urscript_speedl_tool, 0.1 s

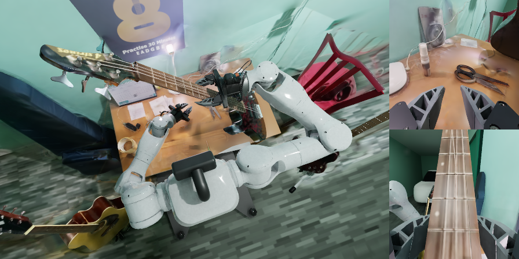R 4 689 302, -97 4 -25, -25 1 97, 53. L -42 1149 433, 59 48 65, 77 -11 -63, 24. Camera 1245, -1 97 24, 100 1 0

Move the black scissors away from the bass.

speedl(in_tool([0.000, 0.000, 0.000, 0.00, 0.00, 0.00]), a=5) # right
rq_move(215) # right
speedl(in_tool([0.062, 0.065, 0.180, 0.32, 0.20, -0.43]), a=5) # left
rq_move(176) # left
